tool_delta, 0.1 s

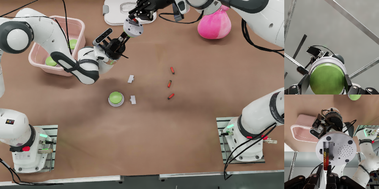R -44 712 633, -81 58 -6, 6 -1 -100, 9. L -58 783 614, 50 -87 3, -48 -31 -82, 66. Camera 1195, -1 92 39, 100 1 0

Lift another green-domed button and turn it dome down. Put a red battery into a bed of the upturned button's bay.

R505499507500499498491 L500500500500500500460
